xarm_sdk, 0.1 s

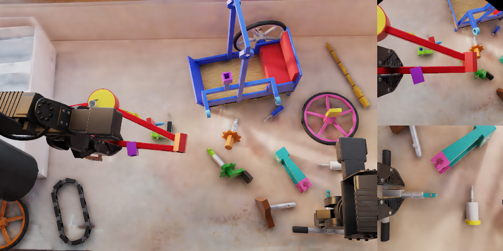R 250 -242 25, -1 2 -100, -5 -100 -2, 18. L 388 198 139, 7 -35 -93, -99 11 -11, 12. Camera 159 0 909, 32 6 -94, 2 -100 -6
right.set_servo_cartesian([249.6, -242.4, 24.9, -179.0, 0.7, -2.7])
right.set_gripper_position(141)
left.set_servo_cartesian([387.8, 197.6, 139.3, -173.0, -19.8, -98.9])
left.set_gripper_position(96)

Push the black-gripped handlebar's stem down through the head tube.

right.set_servo_cartesian([257.7, -212.0, 70.2, -170.7, -1.0, -2.7])
right.set_gripper_position(0)
left.set_servo_cartesian([387.6, 197.6, 139.2, -173.0, -19.8, -98.9])
left.set_gripper_position(0)
